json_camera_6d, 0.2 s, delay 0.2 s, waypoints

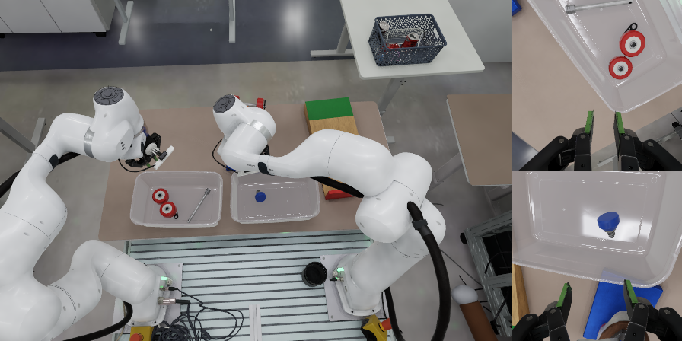R -2 -19 1136, 25 48 84, -95 27 12, 64. L -357 -33 1056, -1 43 90, -59 73 -36, 27. Camera 1179, 1 -43 -90
{"right": {"position": [-0.002, -0.019, 1.136], "rotation": [0.166, 0.833, -0.528, -0.955, 0.269, 0.125], "gripper": 0.064}, "left": {"position": [-0.357, -0.033, 1.056], "rotation": [0.810, 0.532, -0.246, -0.586, 0.728, -0.357], "gripper": 0.027}}

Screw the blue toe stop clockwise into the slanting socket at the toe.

{"right": {"position": [0.003, 0.046, 1.172], "rotation": [0.252, 0.686, -0.682, -0.911, 0.406, 0.071], "gripper": 0.064}, "left": {"position": [-0.357, -0.033, 1.056], "rotation": [0.810, 0.532, -0.246, -0.586, 0.727, -0.357], "gripper": 0.027}}
